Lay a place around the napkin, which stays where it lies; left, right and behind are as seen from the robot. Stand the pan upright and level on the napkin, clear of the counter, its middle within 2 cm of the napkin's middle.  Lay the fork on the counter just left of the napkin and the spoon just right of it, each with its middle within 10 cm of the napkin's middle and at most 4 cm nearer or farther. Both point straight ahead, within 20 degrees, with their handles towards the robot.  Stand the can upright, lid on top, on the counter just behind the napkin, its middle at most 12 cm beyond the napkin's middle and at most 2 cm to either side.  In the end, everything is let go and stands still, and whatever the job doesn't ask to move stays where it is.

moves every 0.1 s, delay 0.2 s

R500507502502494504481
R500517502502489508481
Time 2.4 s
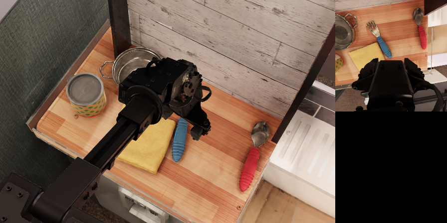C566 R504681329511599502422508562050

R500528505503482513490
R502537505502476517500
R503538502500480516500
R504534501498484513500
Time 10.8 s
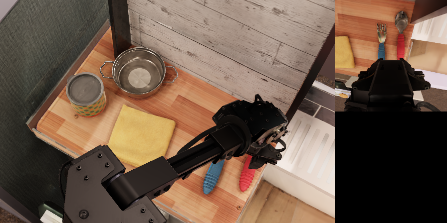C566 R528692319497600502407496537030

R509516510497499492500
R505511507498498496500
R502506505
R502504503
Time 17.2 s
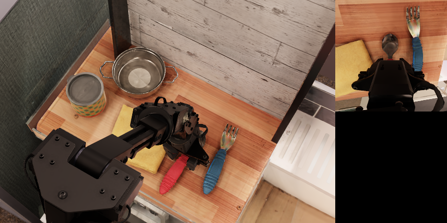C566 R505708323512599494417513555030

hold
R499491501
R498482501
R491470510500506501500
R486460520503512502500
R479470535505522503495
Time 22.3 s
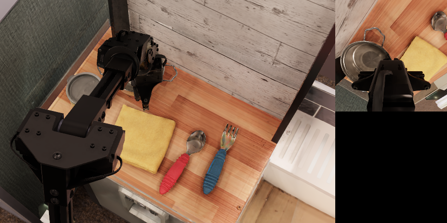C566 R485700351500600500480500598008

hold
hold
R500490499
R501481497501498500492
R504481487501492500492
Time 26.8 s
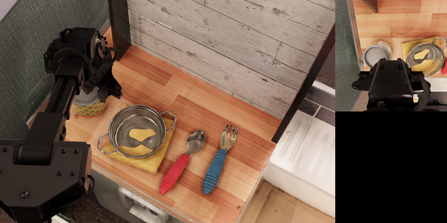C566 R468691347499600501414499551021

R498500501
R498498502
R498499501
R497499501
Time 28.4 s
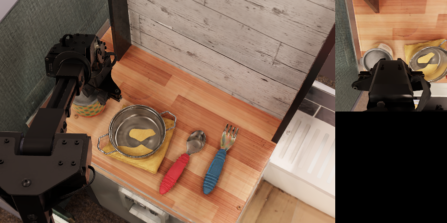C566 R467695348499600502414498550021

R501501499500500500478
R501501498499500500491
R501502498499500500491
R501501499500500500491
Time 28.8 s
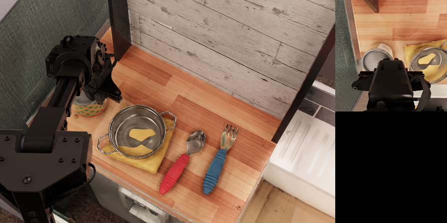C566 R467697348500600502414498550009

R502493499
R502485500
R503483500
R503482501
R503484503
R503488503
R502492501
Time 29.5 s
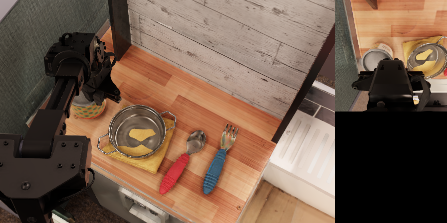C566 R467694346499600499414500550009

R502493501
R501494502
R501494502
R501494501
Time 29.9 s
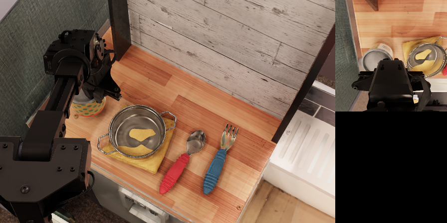C566 R467692346499600500414500550009

R501495501
R501496501
R501498501
hold
hold
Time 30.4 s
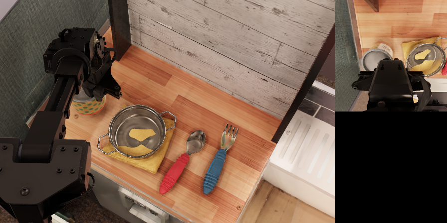C566 R467691347499600500414499550009

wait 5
R503492500
R505484500
R523482504
R538484505
R552491506500503500491
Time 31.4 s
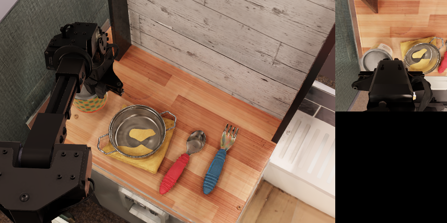C566 R469687347499600500413499549009

R557496507500503500491
R556502506500503500491
R554509504498503500491
R538519503498502501491
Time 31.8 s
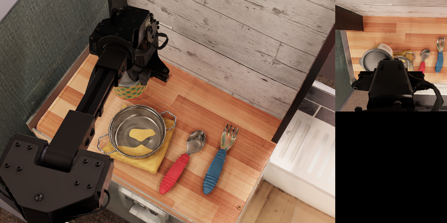C566 R489681349500600503413499548009

R524528502
R510533500
R502532501
R499525500
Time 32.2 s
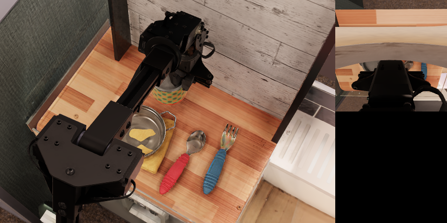C566 R504688350500600501414500551009

R498520499
R497514499
R497510500
R498508500500500500514
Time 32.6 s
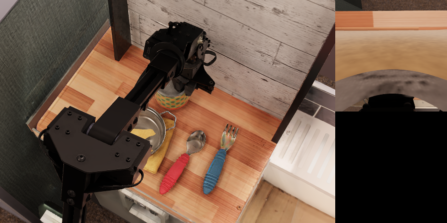C566 R505694351501600502414500551009

R498506500500500500514
R498506500499500501510
R498505500
R498504500
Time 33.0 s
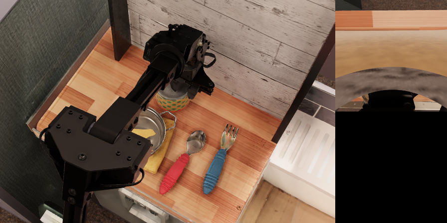C566 R505695351501600502414500551021

R497505500
R498504500
R499503500
hold
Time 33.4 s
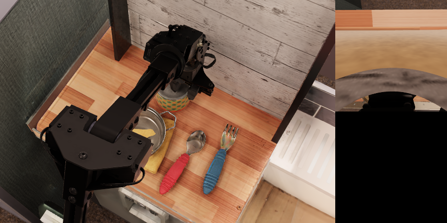C566 R505696351501600501414500551022

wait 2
R500491499
R501482497
R505479486500499500516
R510479476501497499516
R516490461501496499508
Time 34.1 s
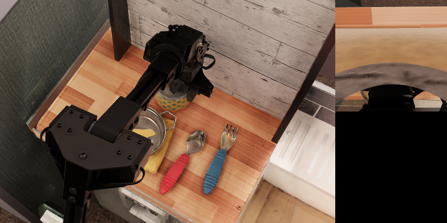C566 R504695349500600500413500550026

R521504449500496500500
R522510446500497500500
R522511448501497499500
R518510458
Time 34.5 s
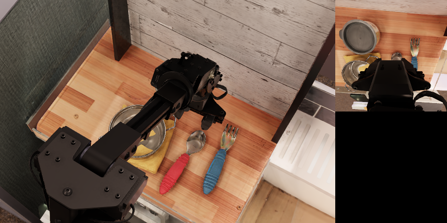C566 R509694333499600500409499542037

R515510467500500499500
R509509480
R505507489500499500500
R503505495
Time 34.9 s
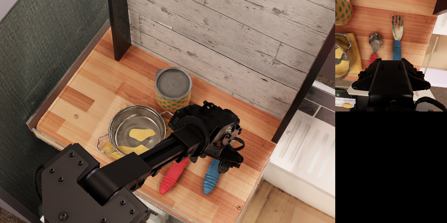C566 R515700318500600500408500539037

R502504497
R501502498
R501501498
hold
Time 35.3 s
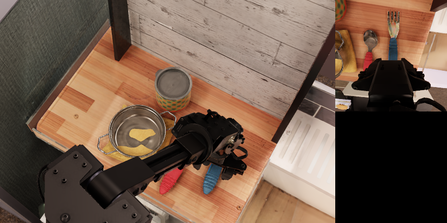C566 R516701317501600501408500538037

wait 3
R501506499
R500511499
R500514498
R500513498
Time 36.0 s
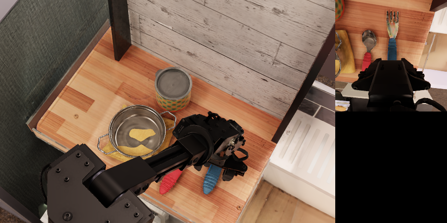C566 R516703316501600502408501538037

R500511499
R500508499
R500506499
R500505500
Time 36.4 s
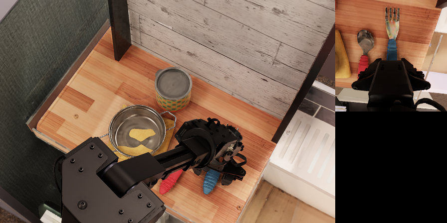C566 R516707316501600501408501538037

R500502500500501500462
R499501499500500500462
R499500500500500500477
R499500500500500500477
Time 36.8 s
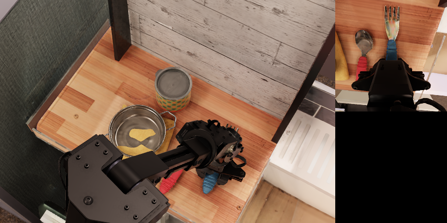C566 R517709316501600501408501538023

R500500500500500500477
R499492500
R498484500
R496483500
R497482502
R497487502
R498490501
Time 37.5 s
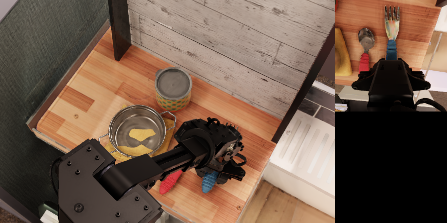C566 R516705315500600501408500538023

R499494501
R499496501
R499497501
R499497501
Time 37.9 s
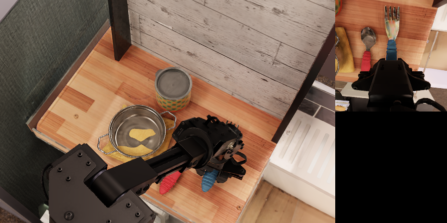C566 R516703315501600501408500538023

R499497501
R499497501
R499498501
R499499501
hold
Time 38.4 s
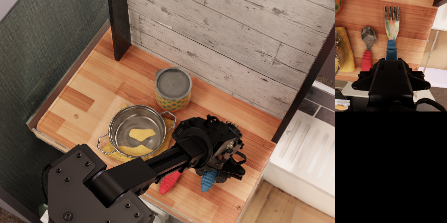C566 R515703315500600501408500539023

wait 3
R499491501
R498481501
R486475506501501498490
R475473511501502497490
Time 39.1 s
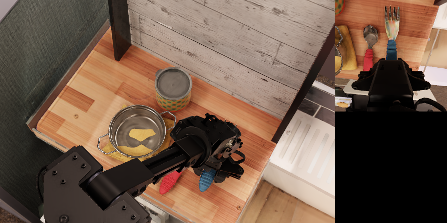C566 R514701315499600500408499539023

R459481517500500496490
R449491520499501495490
R443497521498499496490
R443497520498498496490
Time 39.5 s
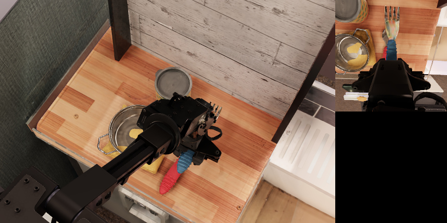C566 R503692321503600501411503546023

R443498520498499496490
R443498520498500496490
R446504518497499497490
R449508519497499497490
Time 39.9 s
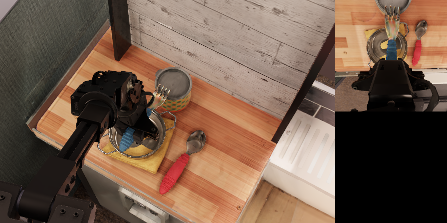C566 R480690329507600497414508550023

R464523512497499497490
R479535507498497498490
R492538503
R499536500
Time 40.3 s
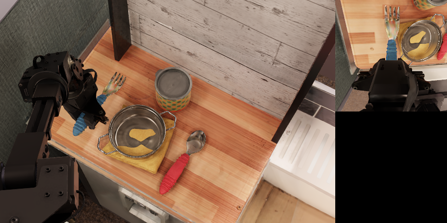C566 R463694336510599495415512551023

R501526499
R502519498
R502512500
R502509499
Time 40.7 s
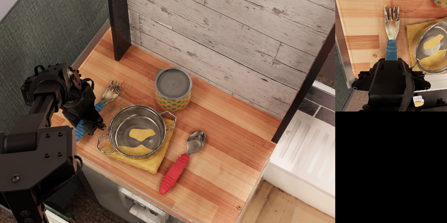C566 R461705337511599495414512550023

R501507499500500500514
R501505500500500500508
R501503500500500500506
R502504499
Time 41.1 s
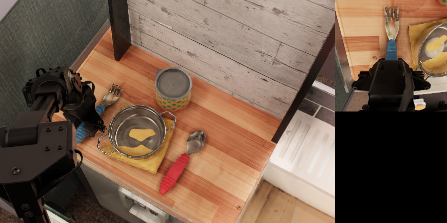C566 R461707337511599495414512550028

R502504499
R501504500
R501502500
hold
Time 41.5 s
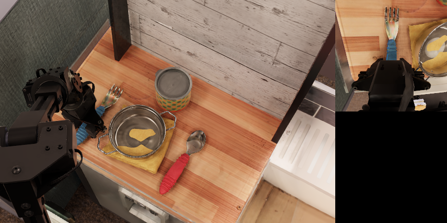C566 R461708337511599495414512550031

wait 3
R499492501
R498484501
R497468502
R497454504
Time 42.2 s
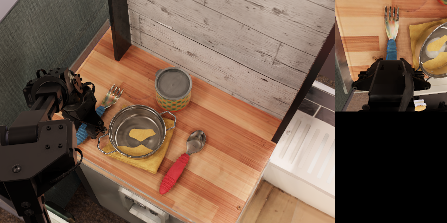C566 R461708337511599494414513550031

R504446509504500503518
R511444510505500505518
R520449511505501506510
R527455511505502507500
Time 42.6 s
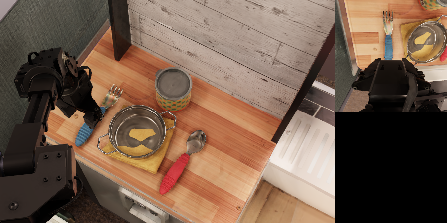C566 R462692337511599493414513549044

R525465508504502506500
R520473506504502505500
R512481503503501504500
R508486502502502502500
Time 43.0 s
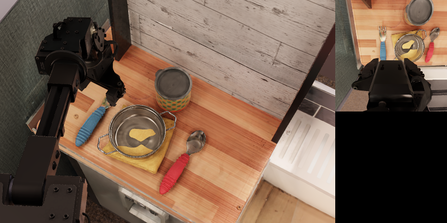C566 R471677341503600498413504549049

R504490501
R503492500501500502500
R501493500
R501494500
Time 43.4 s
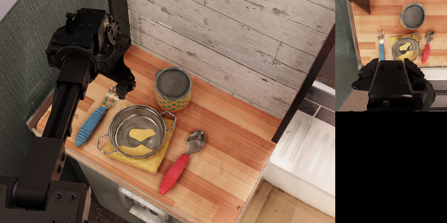C566 R474673341501600500413501550049

R499495500
R499496499
R499496499
R499495499
R500496500
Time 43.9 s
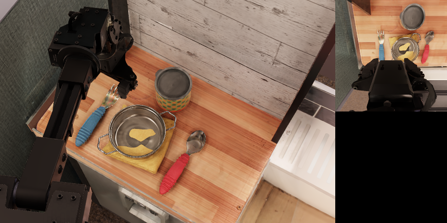C566 R475673342501600500413501550049

hold
hold
hold
hold
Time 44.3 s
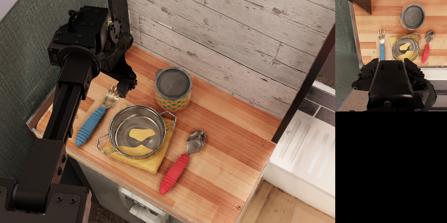C566 R475672342500600500413500550049

hold
hold
hold
hold
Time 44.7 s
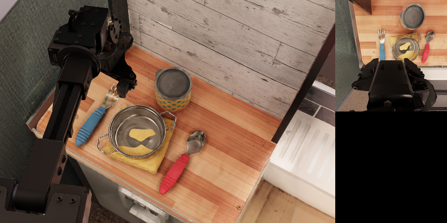C566 R475672341500600500413500550049

hold
hold
hold
hold
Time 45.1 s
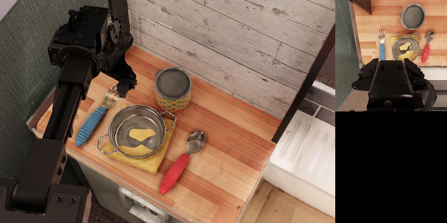C566 R475672341500600500413500550049

hold
hold
hold
hold
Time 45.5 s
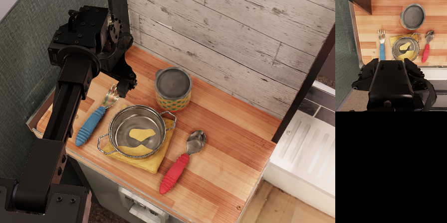C566 R475672341500600500413500550049

done
